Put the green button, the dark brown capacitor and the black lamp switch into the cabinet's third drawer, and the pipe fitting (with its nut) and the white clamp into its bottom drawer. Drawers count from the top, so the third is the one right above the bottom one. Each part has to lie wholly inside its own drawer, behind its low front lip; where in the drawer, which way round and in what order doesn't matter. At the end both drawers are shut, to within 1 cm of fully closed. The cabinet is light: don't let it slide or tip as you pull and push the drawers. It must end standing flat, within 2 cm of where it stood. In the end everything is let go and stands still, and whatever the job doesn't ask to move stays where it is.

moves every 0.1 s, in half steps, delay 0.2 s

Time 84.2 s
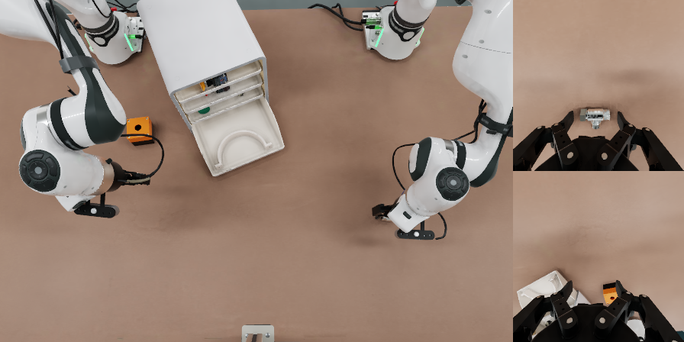C571 R408717321503596528400500510090e373612410 L597761301499600500400499507081e617626397

L504504502500500498460
L502504502500500500460
L502504502500500500460
L502504502
L502504502
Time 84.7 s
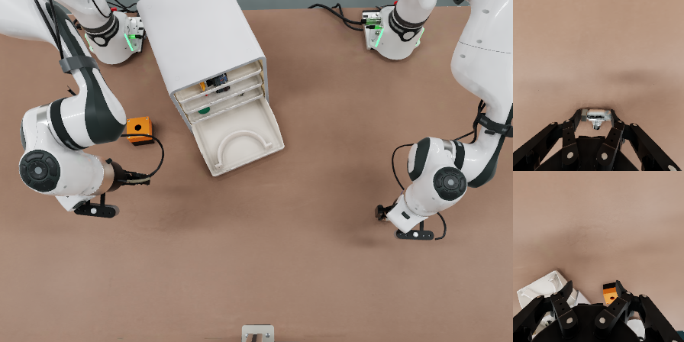C571 R408717321503596528400500510090e373612410 L597761301500600500400500506065e616626397

L502504502
L502504502
L502484502
L502464502
L488430509500498500490
L473394516500496500490
L450364529502492500490
L428348544502490500490
L439380546502492500490
L435386556502490502490
L435388560504490502490
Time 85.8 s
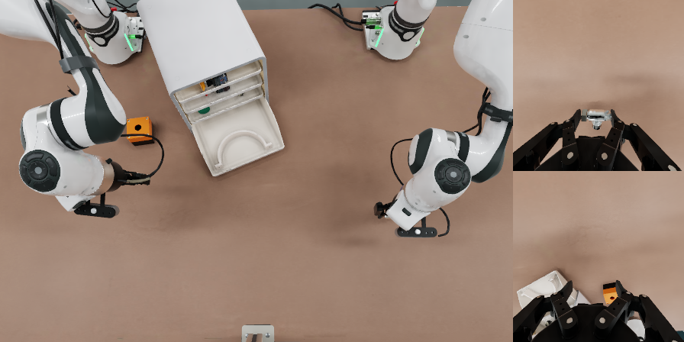C571 R408717321503596528400500510090e373612410 L591746300501600499400501502065e615620402

L453414553504492502490
L468436542504494504490
L484460533
L494474528
L494480526
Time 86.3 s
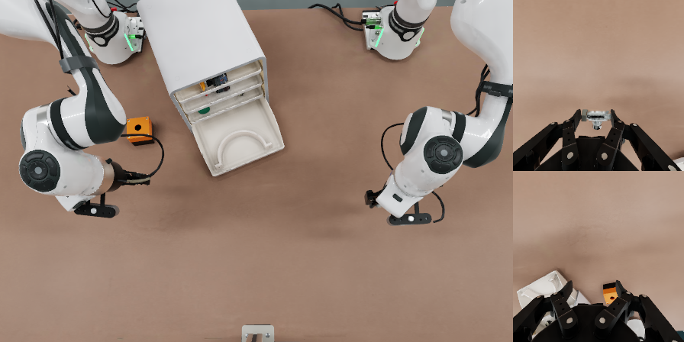C571 R408717321503596528400500510090e373612410 L583733305502600499400502498065e612613409

L493478524
L493476522
L495478516
L495486510
L496494506
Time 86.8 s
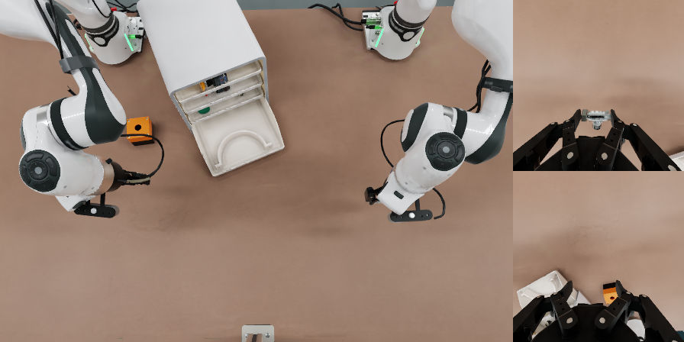C571 R408717321503596528400500510090e373612410 L582732307501600500400501496065e612612410

hold
L500506498
L502506494
L500504494
L498504492
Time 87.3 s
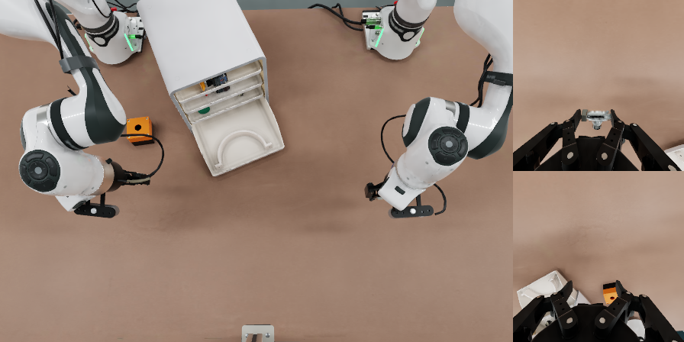C571 R408717321503596528400500510090e373612410 L582730309500600501400500496065e613610412

L498504494
L498504494
L498504494
L498504494
L488504499
L478504503
L453504515
L431504526
L416504535
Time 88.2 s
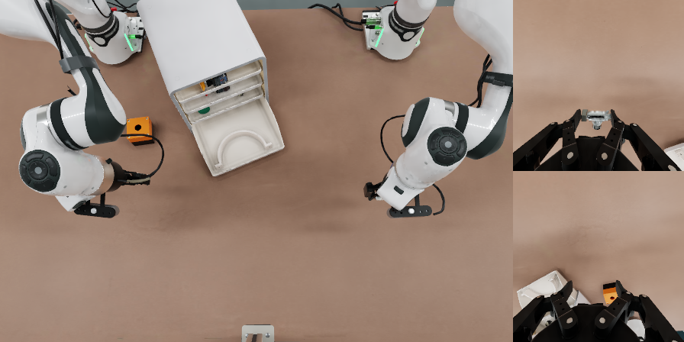C571 R408717321503596528400500510090e373612410 L581730310500600501400500497065e613610412

L410506541498494498490
L411506545498492496490
L414504543496492496490
L418504543496492496490
L420502541496492496490
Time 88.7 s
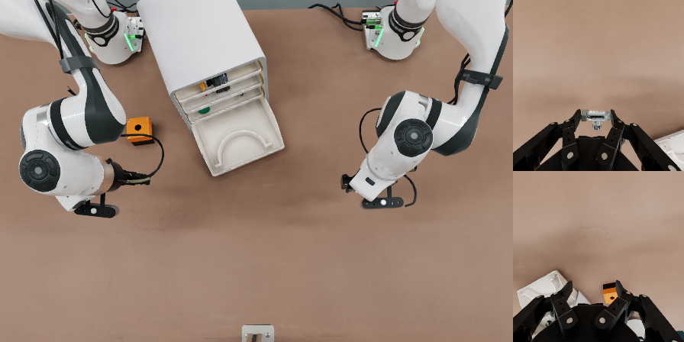C571 R408717321503596528400500510090e373612410 L566731316499600502400499498065e609610413

L424502541496492496490
L422502541494494496490
L422504541494494496490
L422504539494494494490
L422506539494494494490
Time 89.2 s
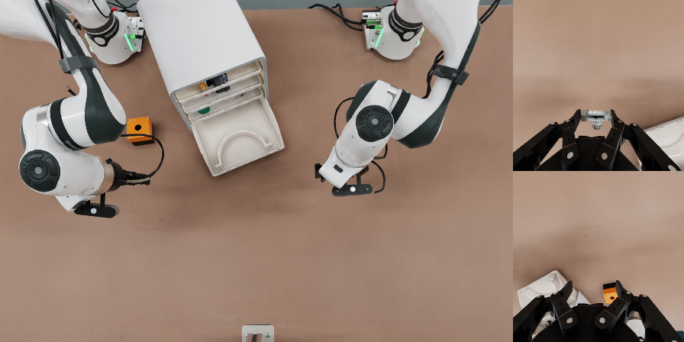C571 R408717321503596528400500510090e373612410 L547731325498600503400498495065e603610415

L422506537494494494490
L422508533494494494490
L420508529494494494490
L417506525494494494490
L417506523494494494490
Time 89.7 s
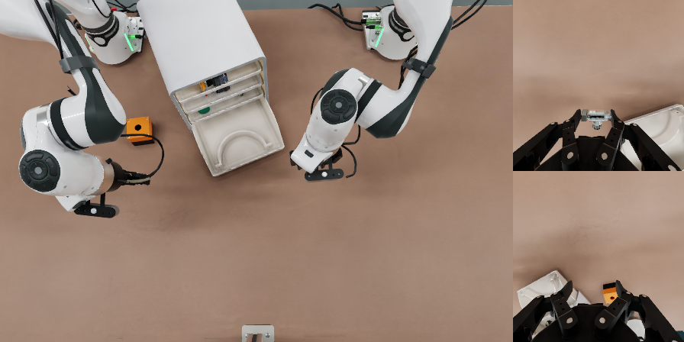C571 R408717321503596528400500510090e373612410 L531732335498600503400498493065e598610417

L415506523494494492490
L415508525494496492490
L417506527494496492490
L418506529496494492490
L420506529496494492490
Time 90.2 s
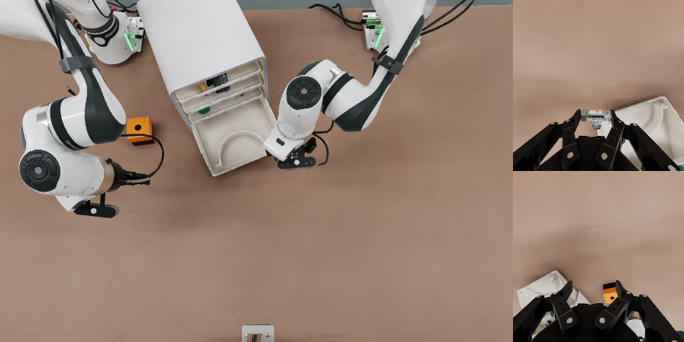C571 R408717321503596528400500510090e373612410 L516732342497600503400497492065e593612417

L419504527496494492490
L419506527494494492490
L417506527494494492490
L417506527493494490490
L417516527495494490490
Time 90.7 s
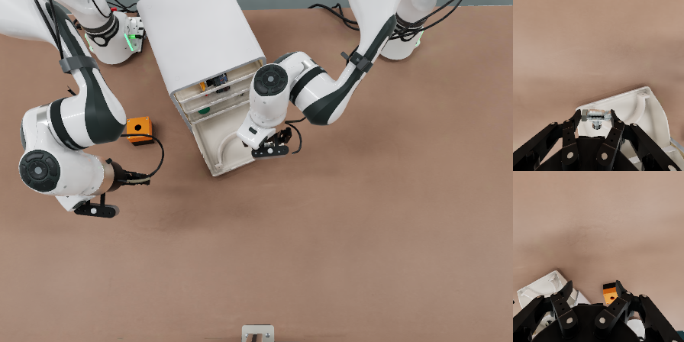C571 R408717321503596528400500510090e373612410 L498733351497600503401497490065e585617418

L417526525496494492490
L435528516494496492490
L460546502494496492490
L482560493494496492490
L495566486494496492490
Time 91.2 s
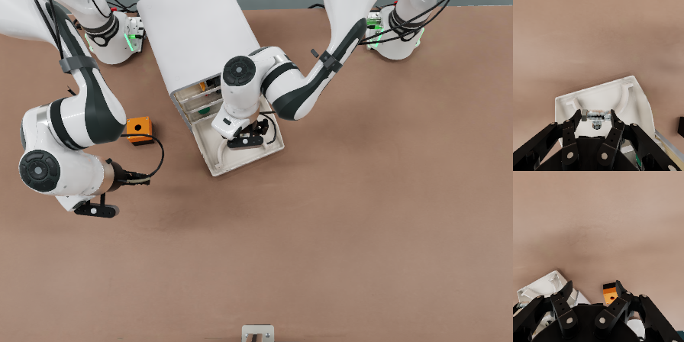C571 R408717321503596528400500510090e373612410 L483736358497600503401498489065e577623417

L499564482492496494490
L497546480490496497490
L495538482490496497490
L495530482490496497490
L495528482490498495490
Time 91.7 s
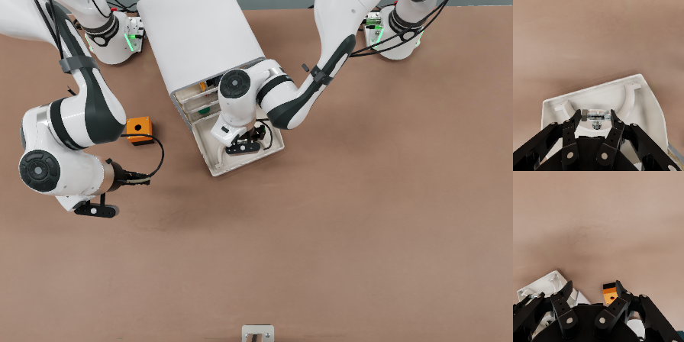C571 R408717321503596528400500510090e373612410 L482747359499600505401499488065e574628415

L495522482490498495490
L495522482490498497490
L495520484490498497490
L495522484488498497490
L497522484488498497490
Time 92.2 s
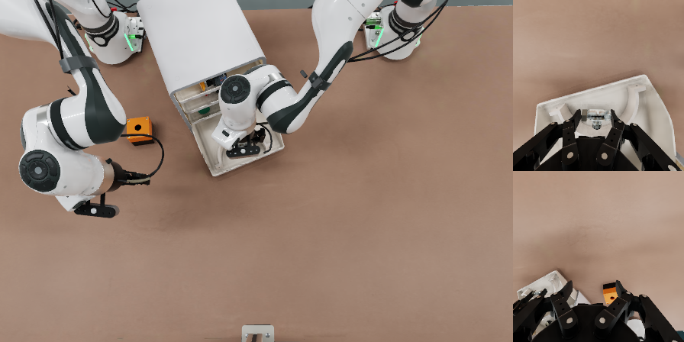C571 R408717321503596528400500510090e373612410 L482751359499600505401499488065e573631414

L497524486490498495490
L497520486490498495490
L497514486490498495490
L495508484488498497490
L495506484488498497490
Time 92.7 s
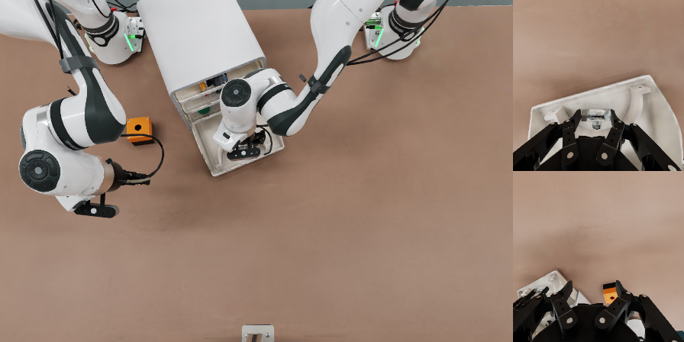C571 R408717321503596528400500510090e373612410 L482755359499600505401499488065e572632413

L495504486488498497490
L496504492492498496490
L498502496496498496490
L498502496
L502502496
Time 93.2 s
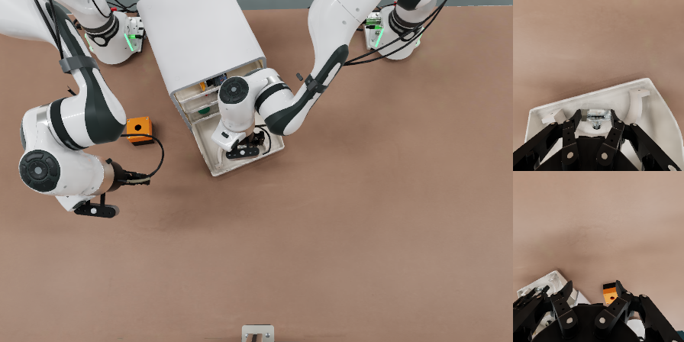C571 R408717321503596528400500510090e373612410 L482755358500600501401500488065e572633414

L504502496
L504500500
hold
L504498504
L504498504
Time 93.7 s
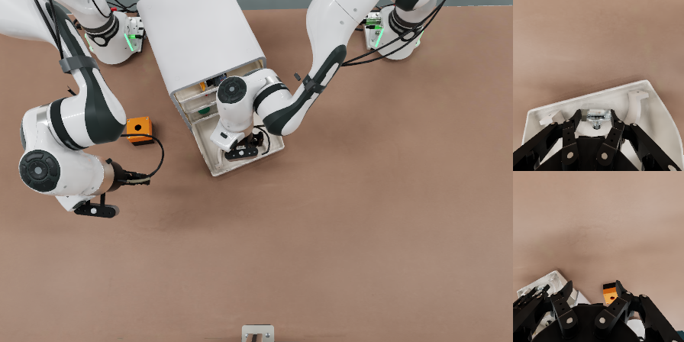C571 R408717321503596528400500510090e373612410 L481756357500600500401500487065e571634414

L504498504
hold
hold
hold
hold
L500498502500500502518
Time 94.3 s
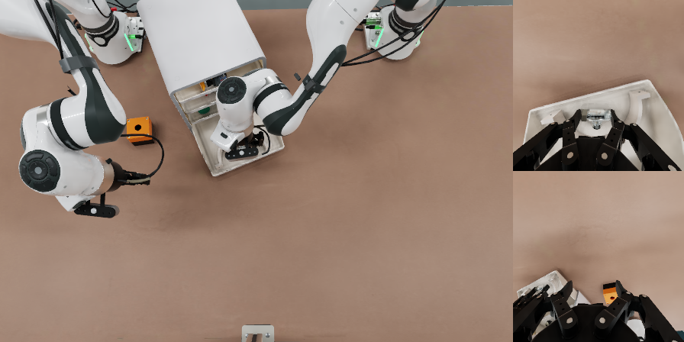C571 R408717321503596528400500510090e373612410 L482756357501600500401501487065e571634414

L500498502500500502518
L500498502500500502518
L500498502500500502514
hold
hold
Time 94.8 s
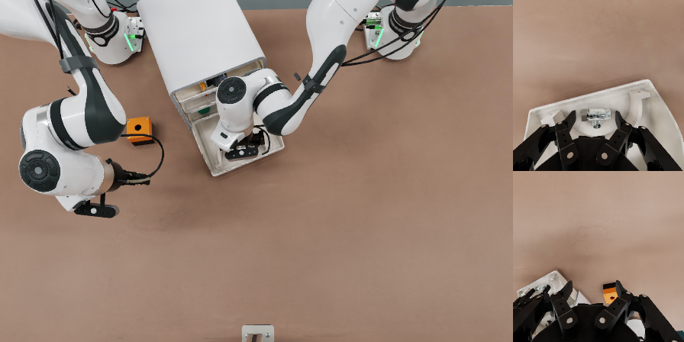C571 R408717321503596528400500510090e373612410 L482756357501600500401501487082e571634414

hold
hold
hold
hold
hold
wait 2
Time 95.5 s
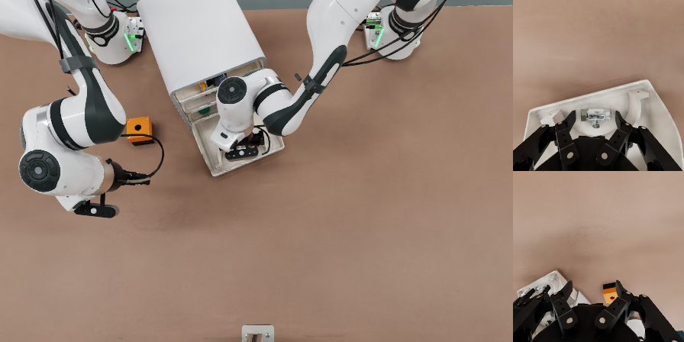C571 R408717321503596528400500510090e373612410 L482755357500600500401500487082e571633414

L502450500
L502402498
L517390489510496501460
L535398482522490503460
L550444473536484506460
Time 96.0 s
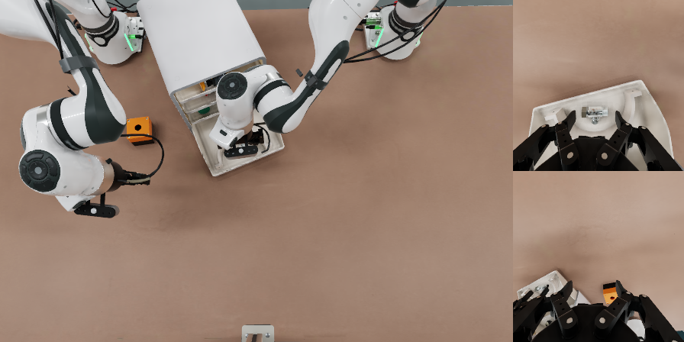C571 R408717321503596528400500510090e373612410 L481752356499600499401499487082e572632415

L554488465547480509460
L552520459553478513460
L541534455555478517460
L529542454555478519473
L521544455555478519489
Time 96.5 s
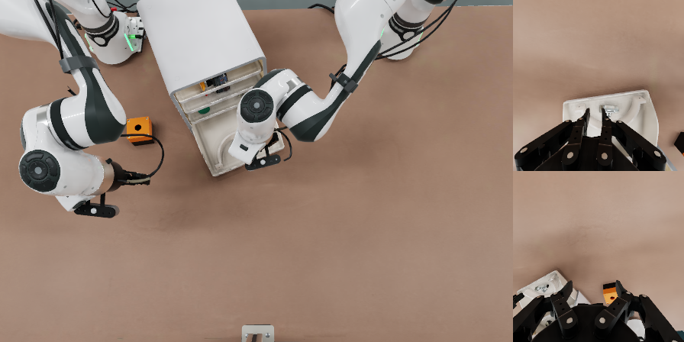C571 R408717321503596528400500510090e373612410 L494739350495598519403500474019e581628410

L504552468547484517500
L491560479539490518500
L476566495533496516500
L466566506527500516500
L466546508521502513500
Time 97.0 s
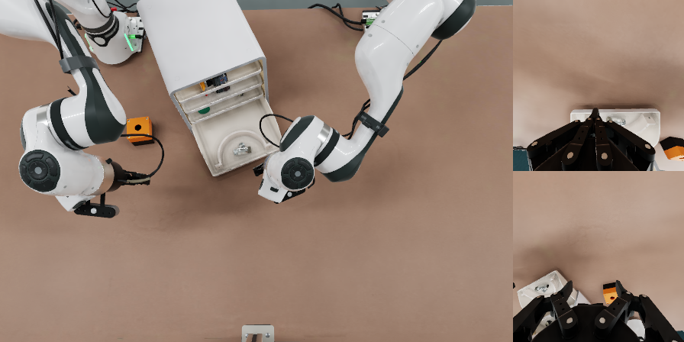C571 R408717321503596528400500510090e373612410 L503747343484589543408502462000e587641398

L470526504515502511500
L471508516511502509500
L470498528506502508500
L467494544506502508500
L465498556506502506500
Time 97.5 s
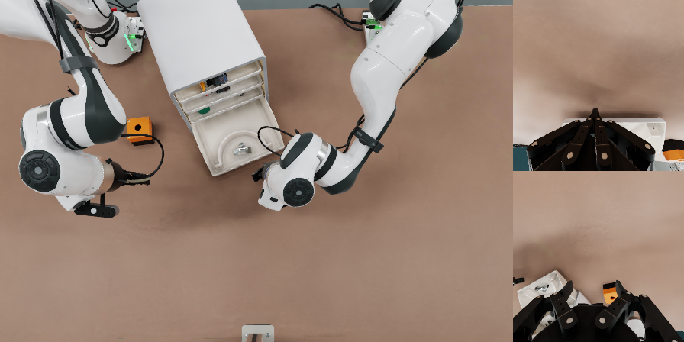C571 R408717321503596528400500510090e373612410 L500755344481585550408502461000e586651394

L466500568506500506500
L464498576508500506500
L465498582510500505500
L463498588512500505500
L463498588512500505500
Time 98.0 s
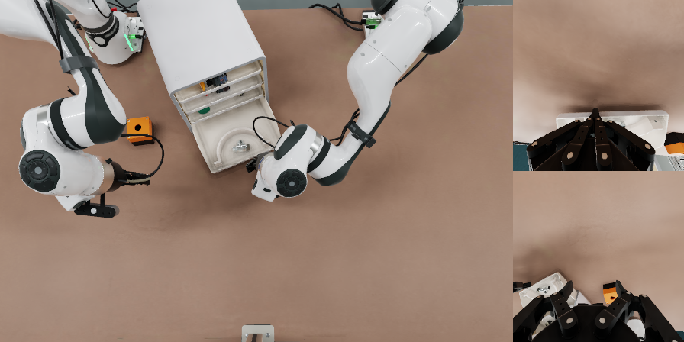C571 R408717321503596528400500510090e373612410 L495755353479583552407500462000e585648396

L463498588514498505500
L463498588514498505500
L463498588514498505500
L463496586512498503500
L463496586512498503500
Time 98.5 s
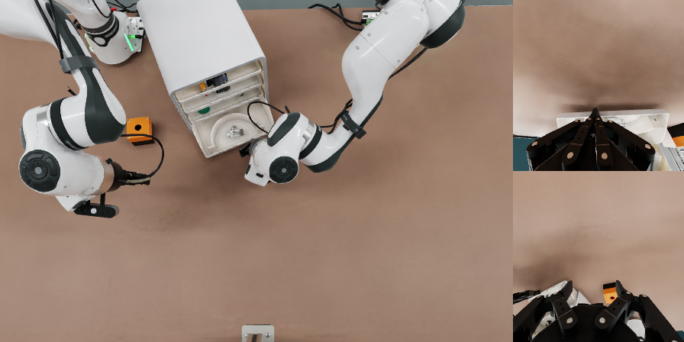C571 R408717321503596528400500510090e373612410 L489755367477579557407500463000e585644397

L465496582512496503500
L466498574512496503500
L472498564510496503500
L479498543508496502500
L480498537508496502500
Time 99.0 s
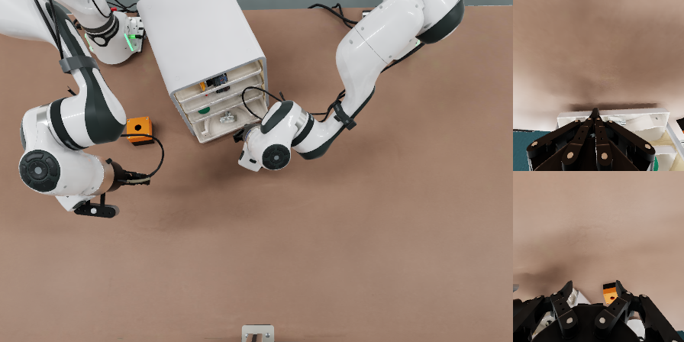C571 R408717321503596528400500510090e373612410 L484754380476575562407500464000e584642399

L482498531506496502500
L480498531506496502500
L480498531506496502500
L480498531506496502500
L480498531506496502500
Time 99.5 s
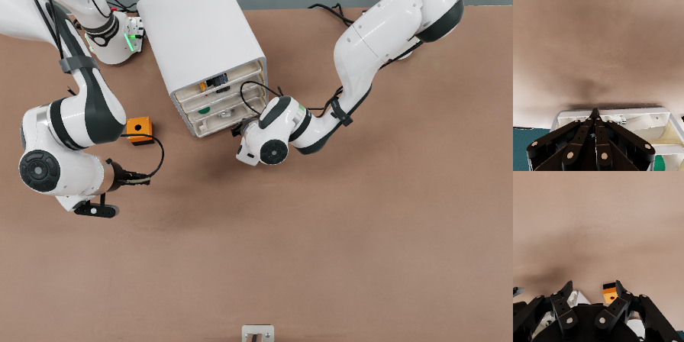C571 R408717321503596528400500510090e373612410 L482754385475573564407500464000e583641400

L480498531506496502500
L483498525506496502500
L485498519506496500500
L487498513
L487498511
